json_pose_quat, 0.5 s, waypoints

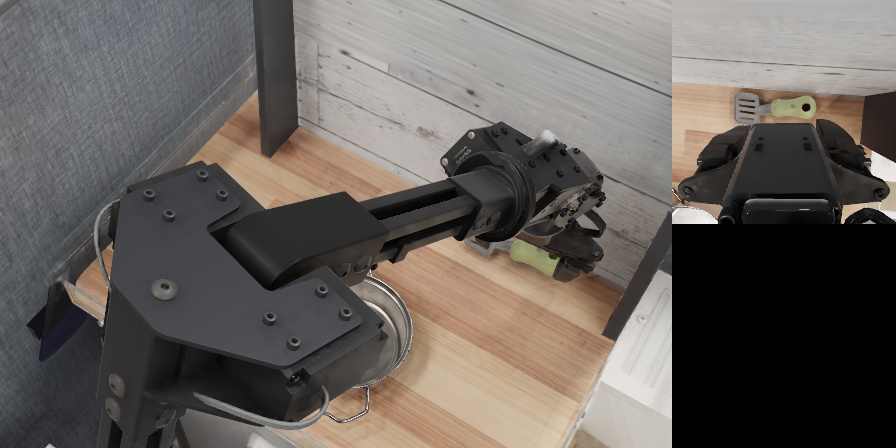R 388 -63 51, 32 8 -94, 10 -99 -5, 51. Camera 0 -150 615, 47 32 -82, 56 -83 0
{"arm": {"position": [0.388, -0.063, 0.051], "rotation": [0.033, -0.985, -0.046, -0.166], "gripper": 0.051}}

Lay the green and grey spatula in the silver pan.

{"arm": {"position": [0.395, -0.073, 0.043], "rotation": [0.037, -0.983, -0.045, -0.174]}}
